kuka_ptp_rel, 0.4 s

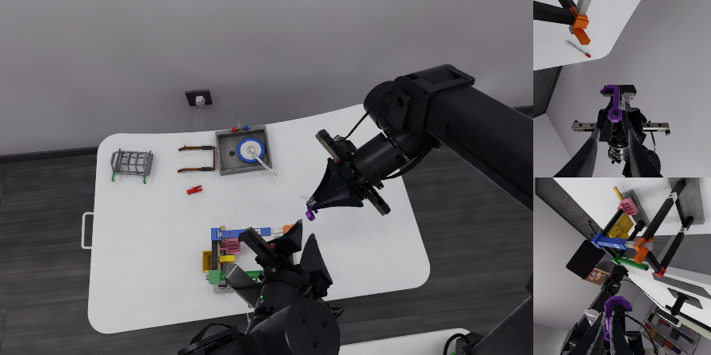R joints 11 108 83 -78 -57 31, 283 -103 236, -31 80 -51, -60 -58 -55, 6. L joints -74 90 57 1 -42 -163, 233 -76 265, 79 -42 -45, 62 56 56, 26. Camera 135 -7 743, 37 -5 -93, -13 -99 0

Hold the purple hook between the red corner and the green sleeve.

R: GRIP(0.0)
L: PTP_REL {A1 1.42, A2 3.17, A3 1.54, A4 2.01, A5 0.48, A6 -0.09}
L: GRIP(27.1)
